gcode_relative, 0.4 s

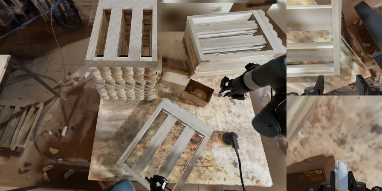R 539 -169 117, 16 16 -97, -65 -72 -23, 21. L 126 217 159, 28 41 -87, -82 57 0, 53. Camera 193 206 832, 41 3 -91, 3 -100 -2

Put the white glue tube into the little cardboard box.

T1 G91 G1 X15.6 Y71.1 Z14.0 A5.9 B0.9 C-5.7 S0.3
T2 G91 G1 X0.0 Y0.0 Z0.0 A0.0 B0.0 C0.0 S52.5
